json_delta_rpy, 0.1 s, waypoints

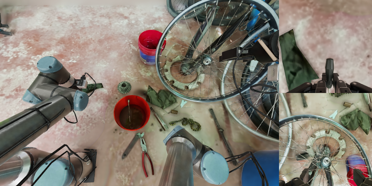R 372 -372 415, 47 -1 -88, 1 100 -1, 87. L 396 332 66, 0 0 -100, -100 7 0, 16. Camera 83 0 758, 42 -4 -91, -4 -100 3

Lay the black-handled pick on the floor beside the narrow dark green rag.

{"left": {"position": {"x": -20.2, "y": 6.8, "z": -42.0}, "rotation": {"roll": 0.0, "pitch": 0.0, "yaw": -4.9}, "grip": 0.00}}
